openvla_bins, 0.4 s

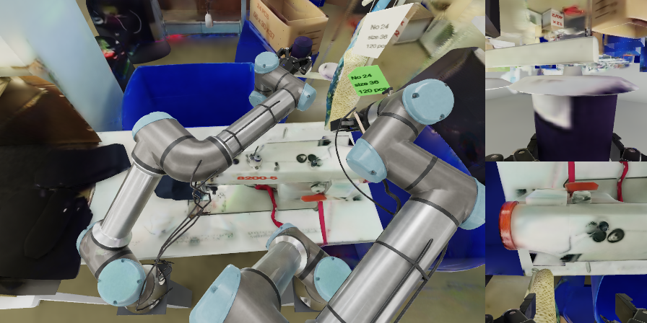R 311 -96 736, -1 2 100, -100 3 -1, 88. L 234 -441 1007, 57 -74 36, -82 -49 29, 75. Camera 1459, 2 -52 -86

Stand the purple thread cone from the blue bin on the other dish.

128 128 128 128 128 128 255 116 134 103 128 128 128 255
